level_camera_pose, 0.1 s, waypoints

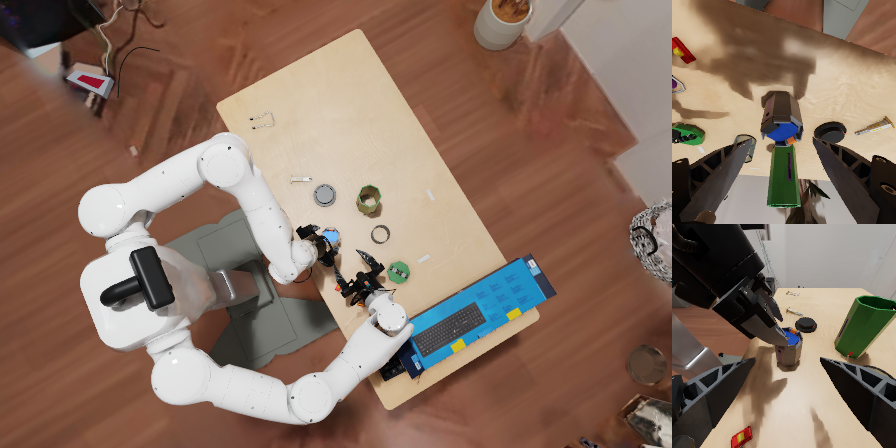R 37 1297 66, -50 50 70, 81 0 59, 82. L -25 1310 138, 36 87 34, -69 0 73, 75. Camera 1407, 0 99 14, 100 0 0
R509824266450550570581500559082 L494827284536587534431500573075

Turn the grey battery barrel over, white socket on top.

R509824266450550570581500559083 L494829285537587534432500574076
